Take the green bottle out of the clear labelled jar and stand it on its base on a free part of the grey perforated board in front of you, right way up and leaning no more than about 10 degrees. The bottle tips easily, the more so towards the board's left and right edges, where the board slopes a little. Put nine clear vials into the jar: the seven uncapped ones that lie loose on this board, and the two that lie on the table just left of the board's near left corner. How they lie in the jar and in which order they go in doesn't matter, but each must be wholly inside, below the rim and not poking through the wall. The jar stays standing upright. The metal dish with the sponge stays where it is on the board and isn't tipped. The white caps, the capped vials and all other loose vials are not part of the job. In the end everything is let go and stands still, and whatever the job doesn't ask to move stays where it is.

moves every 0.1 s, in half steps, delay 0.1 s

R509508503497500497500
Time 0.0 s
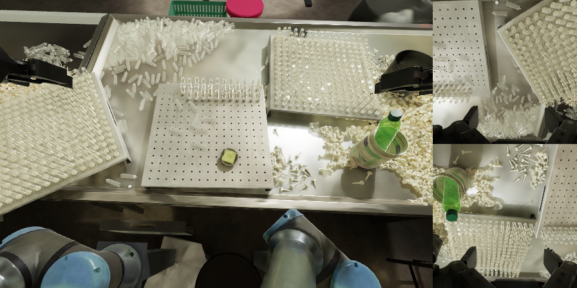C564 R598587323500587549400499502088 L417588328503588548400501504088

R519514507494500495500
R541532517488502489500
R554542522485502484500
R576560532479502477500
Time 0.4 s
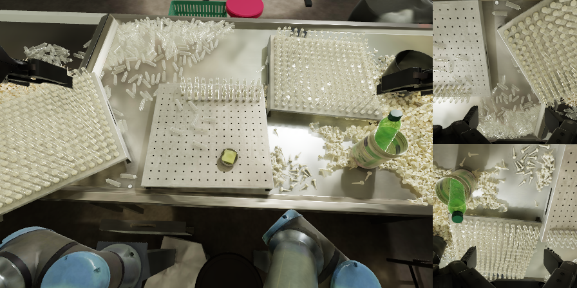C564 R603590325505589545400504503088 L417588328503588548400501504088

R587568535474502474500
R594574537471504473500
R592574535474504474500
R580568531479502479500
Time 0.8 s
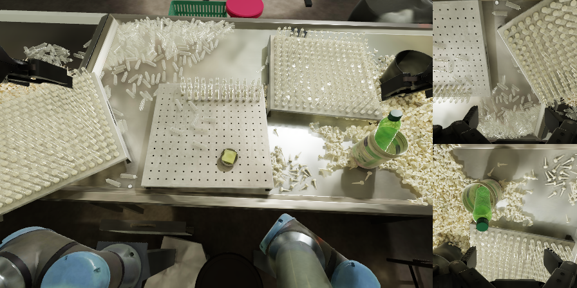C564 R618603330520593530402520503088 L417588328503588548400501504088

R570570525482502482500
R551562516488502487500
R541556513491502490500
R525538507494500495500
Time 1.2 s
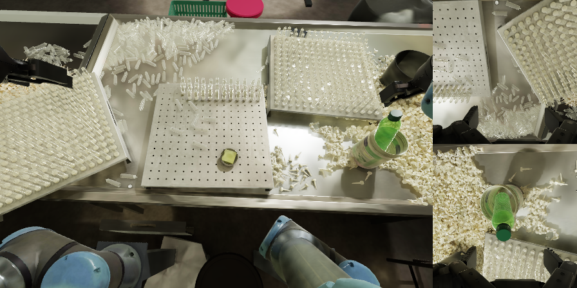C564 R630614335530593520405531502088 L417588328503588548400501504088

R518528505
R507512502
R504506501
hold
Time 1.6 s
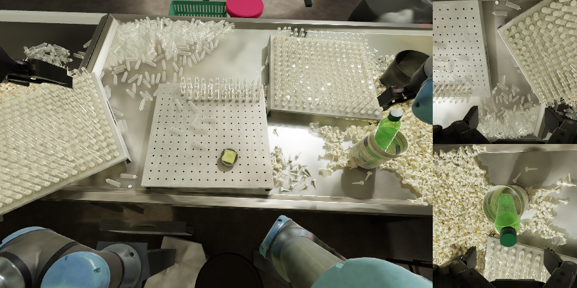C564 R633619335532593518405532501088 L417588328503588548400501504088

hold
R504512501499500498472
R509522502499500498472
R515542500499500498474
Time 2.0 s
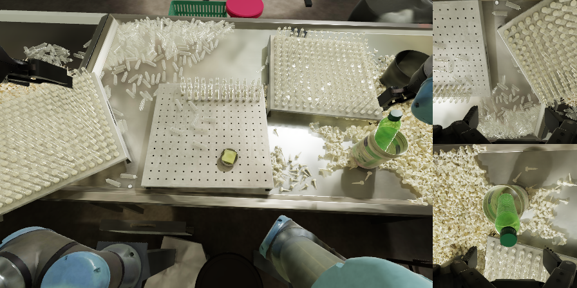C564 R634620336532593518405533501077 L417588328503588548400501504088

R516550499500500500492
R516552499
R515544500
R511532501
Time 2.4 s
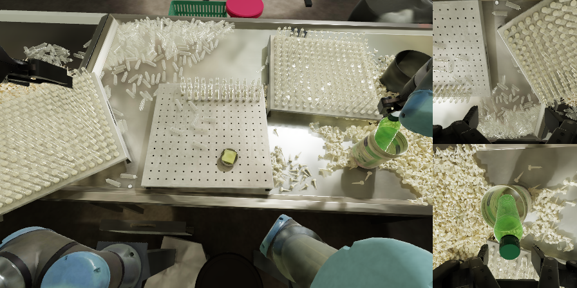C564 R636628335533593518406533501060 L417588328503588548400501504088

R508526500
R504514501500500500460
R502508499500500500460
R500500500500500500460
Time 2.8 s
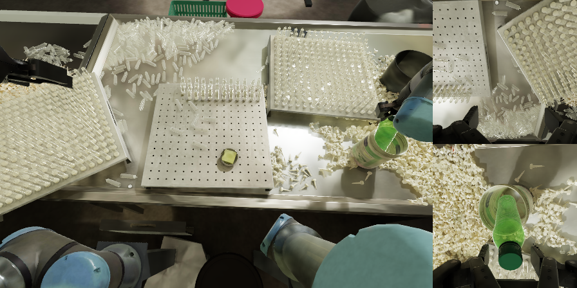C564 R638632335533593518406533501049 L417588328503588548400501504088

R500500500500500500460
R500500500500500500470
R500500500500500500470
R500500500500500500470
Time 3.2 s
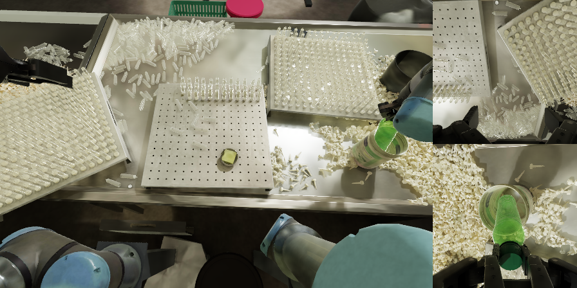C564 R638632336533593518406533501030 L417588328503588548400501504088

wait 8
R498486501
R494472502
R490442503
R487426504
R485400505
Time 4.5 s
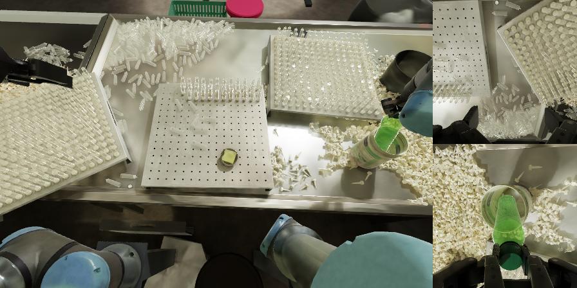C564 R637626336532593518405533501030 L417588328503588548400501504088

R480390504
R480380504
R480384504
R485400505
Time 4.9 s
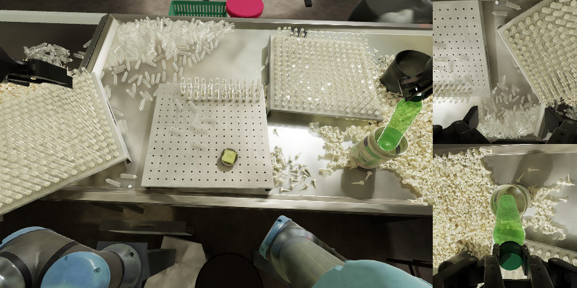C564 R633607336532593518405533501030 L417588328503588548400501504088

R485416505
R490444503
R492460502
R496482501
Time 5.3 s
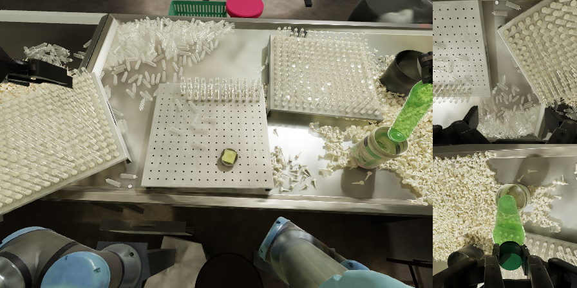C564 R631593337532593518406533501030 L417588328503588548400501504088

R498490501
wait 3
R484500503
R468500505501500502490
R433502512501500504490
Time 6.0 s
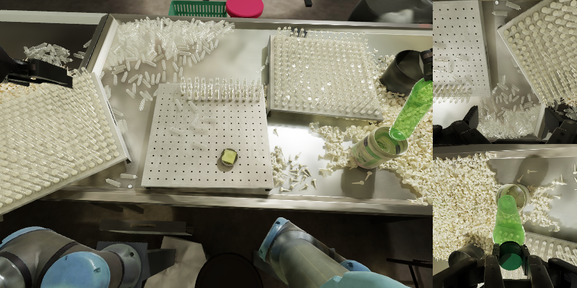C564 R629591337532593518406533501030 L417588328503588548400501504088

R411504516504500505490
R373506523504500507490
R355508526504500507490
R338510529505500509490
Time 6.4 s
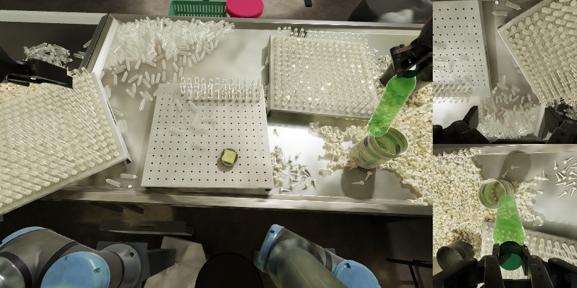C564 R612592340529594520404529502030 L417588328503588548400501504088

R338508531505500509490
R338508529505500509490
R338508529505500509490
R338508529505500509490
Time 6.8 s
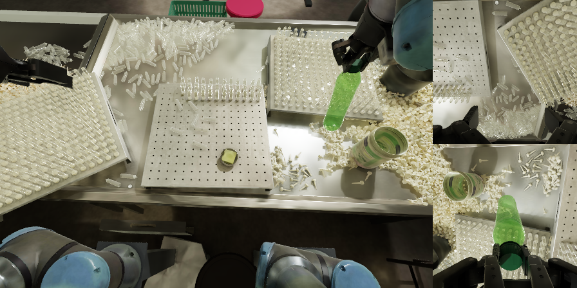C564 R583594346524595522403524502030 L417588328503588548400501504088

R338510529505500509490
R338508529504500507490
R338508529504500507490
R336508530505500509490
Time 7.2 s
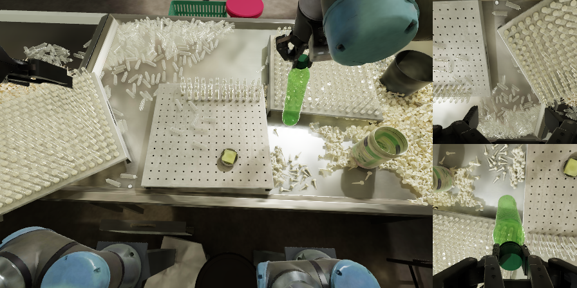C564 R554595351519595525402519503030 L417588328503588548400501504088

R338510529505500509490
R336510530505500509490
R336508530505500509490
R336508530505500509490
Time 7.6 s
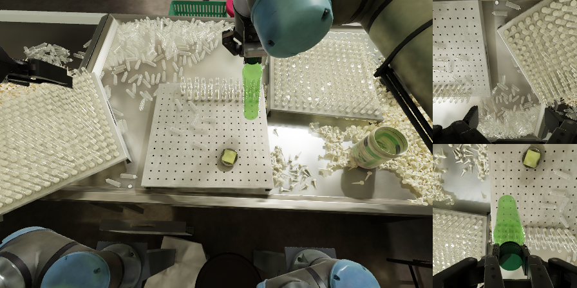C564 R528597356514595527401514503030 L417588328503588548400501504088

R338508529505500509490
R336508530505500509490
R336510530505500509490
R338510529505500509490
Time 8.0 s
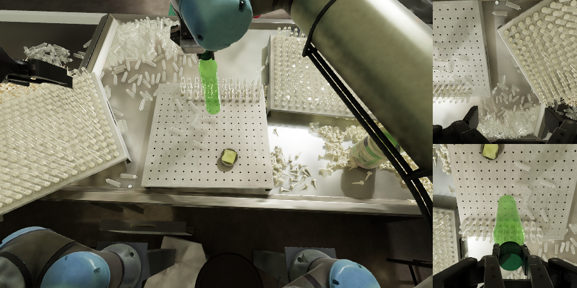C564 R495598362508595531400508504030 L417588328503588548400501504088

R338510531505500509490
R358514542504500507490
R376518553504500505490
R414524577503500503490
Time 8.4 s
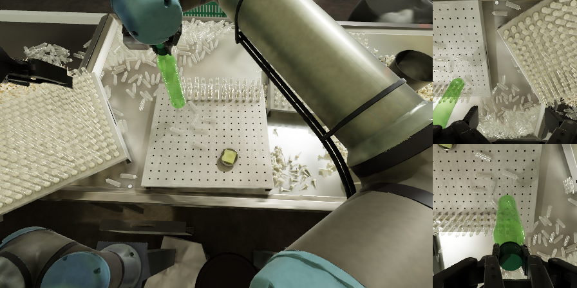C564 R468600369503594533400502504030 L417588328503588548400501504088

R436526594
R468532603
R484534601
R497544574
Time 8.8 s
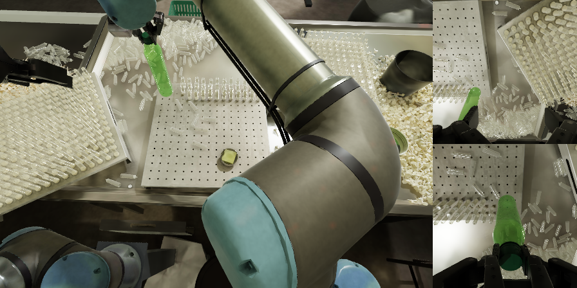C564 R457605385502594535400501504030 L417588328503588548400501504088

R498550551
R500546521
R501538510
R500520500
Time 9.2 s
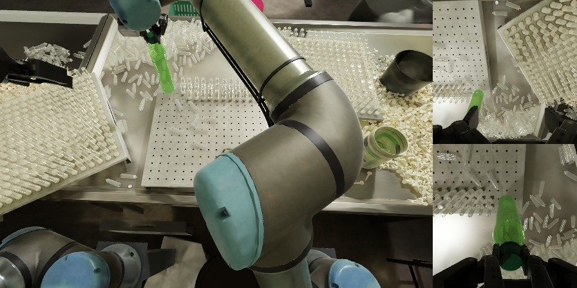C564 R457613394503594534400501504030 L417588328503588548400501504088

R500508500
hold
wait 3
R498504501501498502490
R497510503
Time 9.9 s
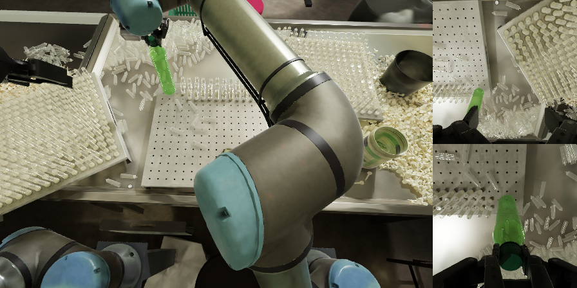C564 R457615394502594534400501504030 L417588328503588548400501504088

R499510502
R500504500
R500506500498500501530
R500502500500500500530
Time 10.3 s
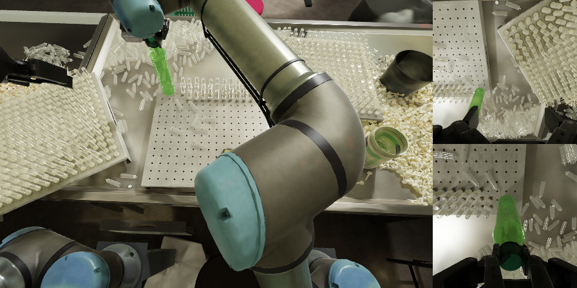C564 R456616394501594534400500503030 L417588328503588548400501504088

R500500500500500500530
R500502500500500500521
R498500501500500500508
hold
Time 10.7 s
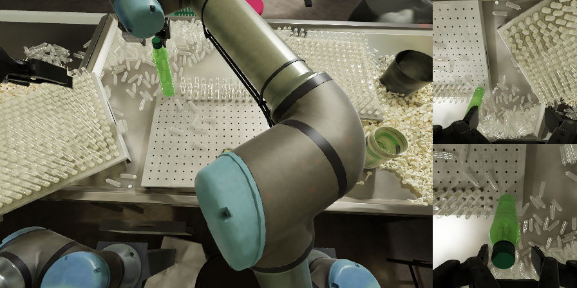C564 R457616394501594534400500503060 L417588328503588548400501504088

hold
hold
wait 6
R501484496
R500468492
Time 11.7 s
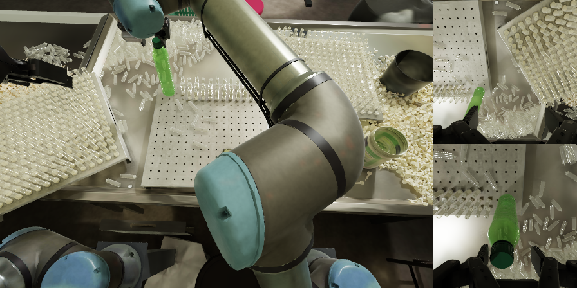C564 R456616394501594534400500503060 L417588328503588548400501504088

R504450484499504504500
R507440481500506506500
R518458478497516518471
R529480479497522524471
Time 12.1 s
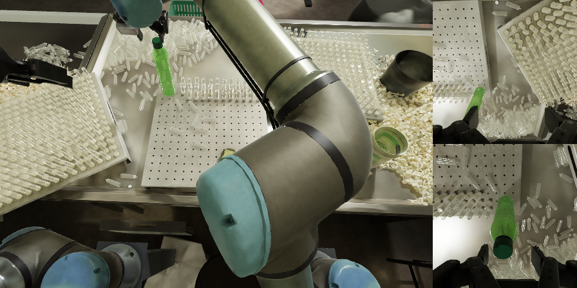C564 R457608391500594534400498506059 L417588328503588548400501504088

R548508471491538540472
R557520467487546548490
R575532457478560561500
R580536452474564566500
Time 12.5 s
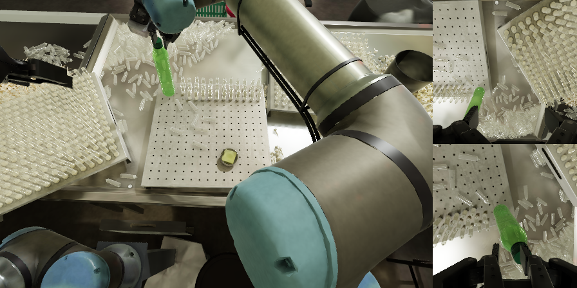C564 R465610386484594529408475530031 L417588328503588548400501504088

R587552447466568568500
R583562448462566568500
R579580450456562563500
R575590449454558562500
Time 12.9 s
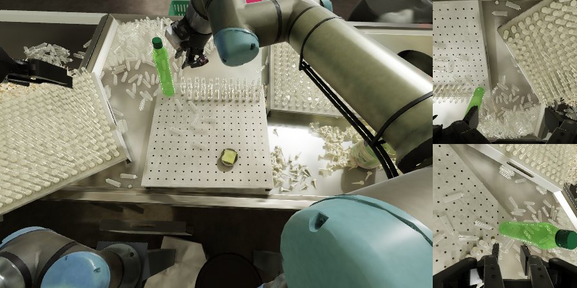C564 R480620377456587522445455570031 L417588328503588548400501504088

R571598450448552557500
R571600450446550556500
R564592456448544549500
R559586460450540544500
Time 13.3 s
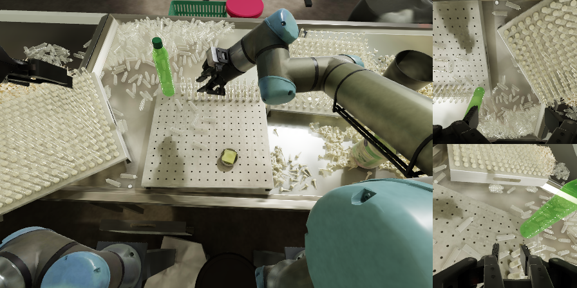C564 R493638368433573514487470594031 L417588328503588548400501504088

R551580466458528535500
R545578468463522530500
R534570475477514519500
R527566479484510511500
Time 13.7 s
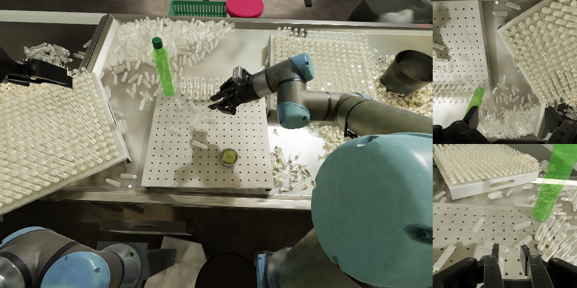C564 R501653361421560510509495599031 L417588328503588548400501504088

R517548489495504504500
R512536492
R506516498
R504508499
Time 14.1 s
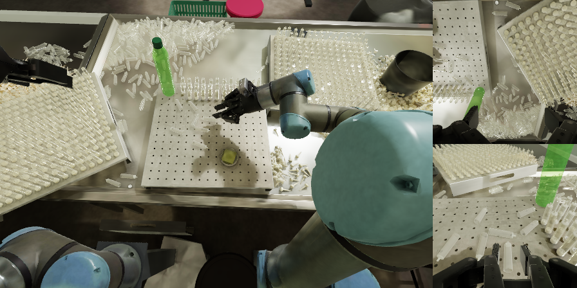C564 R504661359419558510512500599031 L417588328503588548400501504088

hold
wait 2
R496510501
R492520500
R485536500500502500500
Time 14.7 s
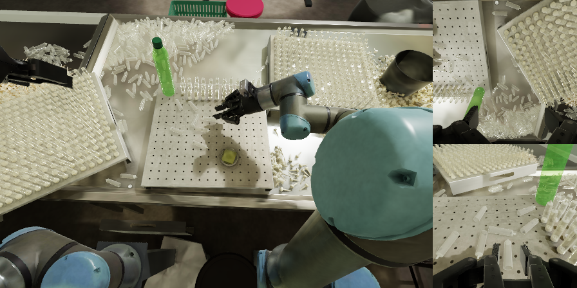C564 R504663359419558510512500599031 L417588328503588548400501504088

R482542501500504500500
R484540501
R485532500
R491522498
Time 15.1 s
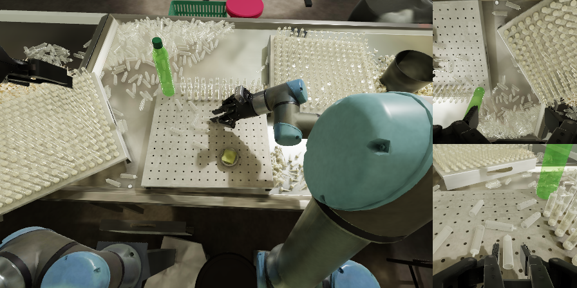C564 R502669360419558512514499599031 L417588328503588548400501504088

R491518498
R496510499
R498506499
R499502498500500500470
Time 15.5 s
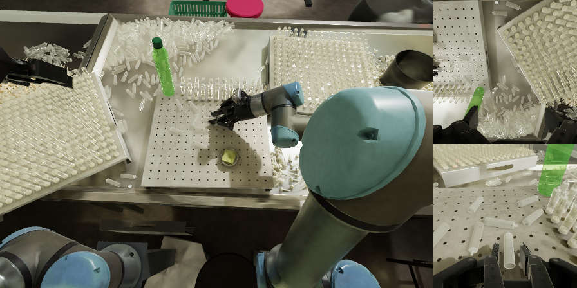C564 R501672360419558512514500599031 L417588328503588548400501504088

R500502500500500500470
R500502500500500500471
R500500500500500500486
R504490499500500500486
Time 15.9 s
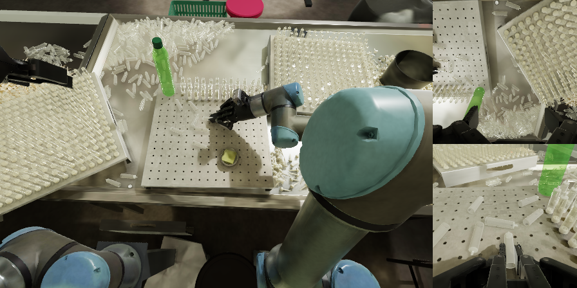C564 R501672360419558512514499599014 L417588328503588548400501504088

R508478498500500500486
R516454497
R522440498
R523436500
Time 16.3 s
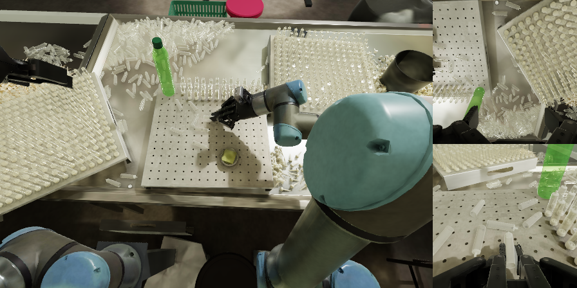C564 R502667359419558511514500599014 L417588328503588548400501504088

R521442500
R515458500
R510468499
R504484501
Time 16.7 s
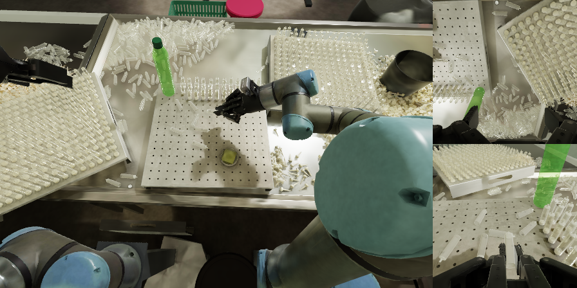C564 R506658359419558511514500599014 L417588328503588548400501504088

R502490501
hold
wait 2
R514490498
R527482494
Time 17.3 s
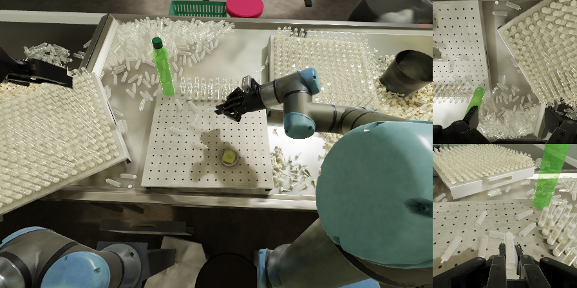C564 R506657359419558511514500599014 L417588328503588548400501504088

R561472486498500494490
R584468479497500490490
R623468472496500480490
R643470468497500476490
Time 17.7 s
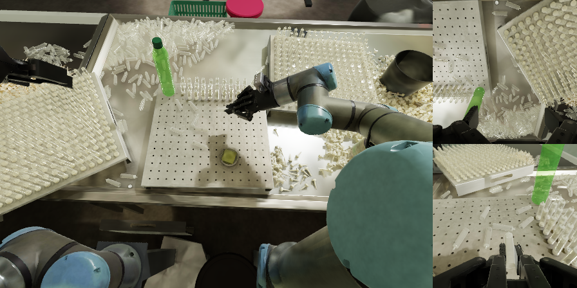C564 R518652356421561511514500599014 L417588328503588548400501504088

R661472465497500470490
R663474465497500468490
R665476464496500466490
R663476465496500466490
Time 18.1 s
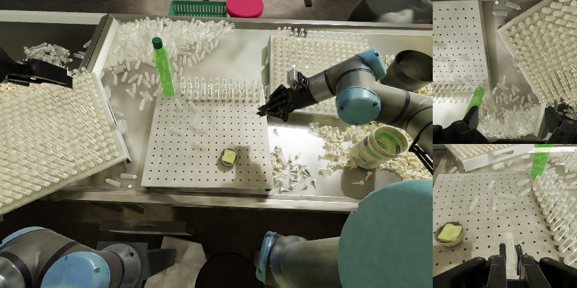C564 R542648350432573509514500599014 L417588328503588548400501504088

R662476463497500468490
R664474462497500468490
R664476462494500466490
R665476464494500466490
